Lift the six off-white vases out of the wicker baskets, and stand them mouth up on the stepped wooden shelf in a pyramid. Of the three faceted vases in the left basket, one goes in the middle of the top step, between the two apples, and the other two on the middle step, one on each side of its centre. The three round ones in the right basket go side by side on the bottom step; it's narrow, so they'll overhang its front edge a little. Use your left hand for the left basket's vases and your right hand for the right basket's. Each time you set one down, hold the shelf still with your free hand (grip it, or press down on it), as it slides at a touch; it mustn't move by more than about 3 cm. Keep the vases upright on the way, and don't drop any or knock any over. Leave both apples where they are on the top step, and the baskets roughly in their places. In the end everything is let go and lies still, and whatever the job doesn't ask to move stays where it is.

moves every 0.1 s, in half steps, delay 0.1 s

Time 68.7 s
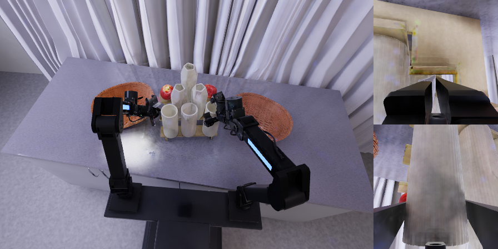C558 R535689381468566569409500458074 L479719404584548525472499596000

R490480515508504503490 L489550471475494511500
R497478510508502503490 L489550471477494510500
R497478508508502503490 L491550471477496510500
R497478508508502503490 L491550471477496512500
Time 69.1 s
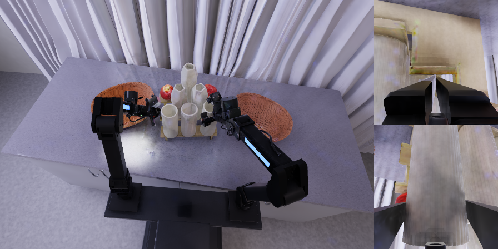C558 R533690382469565569409501459074 L479719404584548525472499596000

R497478508506502503490 L491550471475496513500
R497478508506500503490 L489550471477494512500
R497480506506500503490 L489550471477494512500
R499480506506500503490 L489550471477494512500
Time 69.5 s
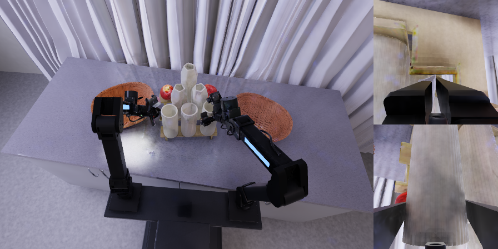C558 R533690382469565570409501459074 L479719404584548525472500596000

R499480508506502503490 L489550471477494512500
R499480508506502503490 L489550471477494512500
R499480506506502503490 L489550471477494512500
R497480506506500503490 L489550471477494510500
R497480506506500503490 L489550471477494510500
R499480506506500501490 L489550471477494510500
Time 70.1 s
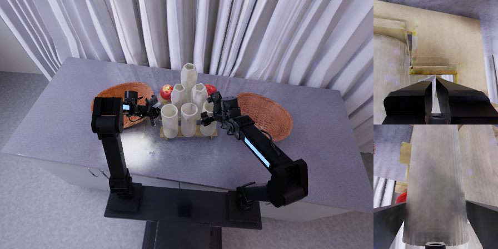C558 R533690382470565570409501459074 L479719404584548525472499596000

R499480508506502501490 L491550471475496513500
R499480506506502503490 L491550471475496513500
R497480508508500503490 L489550471477494512500
R497478506508500503490 L489550471477494512500
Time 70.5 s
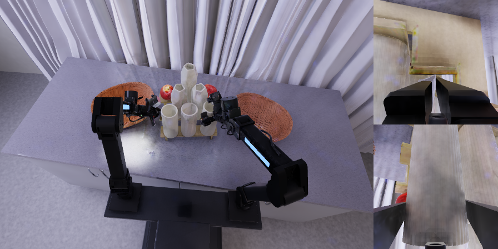C558 R533690382470565569409501459074 L479719404584548525472500596000

R497478508508500503490 L489550471477494512500
R497480506506500503490 L489550471477494512500
R497482506506500501490 L489550471477494512500
R499482506506500501490 L489550471477494512500
R499482506506500501490 L489550471477494510500
R497482506506500503490 L489550471477494510500
R497494508506502503490 L489550471477496510500
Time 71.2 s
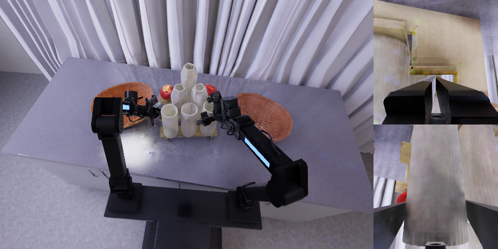C558 R533690382469565570409501459074 L479719404584548525472499596000

R495506509506500501490 L489550471477496512500
R493514509506500501490 L491550471475496513500
R493514509506500503490 L491550471477494512500
R493498511508500503514 L489550471477494512500
